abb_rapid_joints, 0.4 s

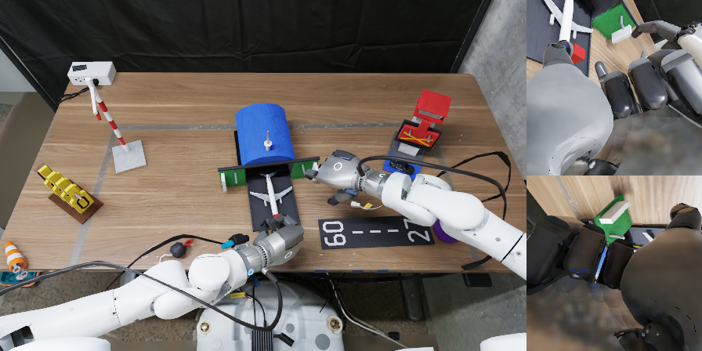R joints -51 -70 -31 -123 -52 10 15, 469 -131 96, 38 -14 -91, -78 -58 -24, 66, tips -90 -126 224, -86 -204 225, -38 -138 130, -17 -140 127, 0 -150 119. L joints 44 58 63 -135 135 -16 -12, 387 -7 80, 93 9 -35, 11 -99 4, 38, tips -58 147 220, -58 194 221, -22 148 125, -2 150 121, 15 159 110. Camera 22 35 869, 53 -1 -85, -2 -100 0
T_ROB_R: MoveAbsJ [-51.0,-69.8,-30.6,-122.9,-51.8,10.1,14.7], vmax, fine, tool0;
T_ROB_R: g_MoveTo 65.7;
T_ROB_R: Set_thumb [-89.6,-126.1,224.5];
T_ROB_R: Set_index [-86.3,-204.3,224.9];
T_ROB_R: Set_middle [-38.4,-137.6,129.7];
T_ROB_R: Set_ring [-16.9,-139.7,127.2];
T_ROB_R: Set_little [-0.3,-149.6,118.9];
T_ROB_L: MoveAbsJ [44.4,57.7,63.4,-135.2,135.1,-15.6,-11.5], vmax, fine, tool0;
T_ROB_L: g_MoveTo 37.7;
T_ROB_L: Set_thumb [-58.1,146.8,219.9];
T_ROB_L: Set_index [-57.9,194.5,220.5];
T_ROB_L: Set_middle [-22.1,148.5,125.0];
T_ROB_L: Set_ring [-1.8,150.5,121.3];
T_ROB_L: Set_little [15.0,158.7,110.4];

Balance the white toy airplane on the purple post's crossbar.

T_ROB_R: MoveAbsJ [-29.5,-62.5,-34.8,-112.7,-43.2,41.5,23.5], vmax, fine, tool0;
T_ROB_R: g_MoveTo 55.1;
T_ROB_R: Set_thumb [-87.5,-130.8,224.6];
T_ROB_R: Set_index [-84.5,-199.4,225.3];
T_ROB_L: MoveAbsJ [40.5,66.8,51.9,-135.1,107.6,-13.0,-3.9], vmax, fine, tool0;
T_ROB_L: g_MoveTo 40.4;
T_ROB_L: Set_thumb [-58.1,146.9,219.9];
T_ROB_L: Set_index [-57.8,194.3,220.5];
